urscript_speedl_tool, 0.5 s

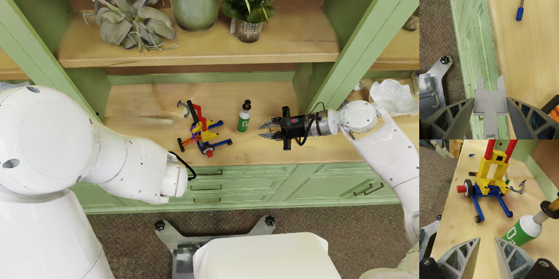R 191 696 433, -77 59 23, 4 -32 95, 20. L -157 753 295, -19 90 39, 13 -37 92, 38. Camera 809, 0 87 50, 100 0 0

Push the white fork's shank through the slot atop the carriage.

speedl(in_tool([-0.029, 0.019, -0.036, 0.09, -0.05, -0.40]), a=5) # right
rq_move(197) # right
speedl(in_tool([-0.110, 0.006, -0.026, 0.09, -0.48, -0.46]), a=5) # left
rq_move(255) # left
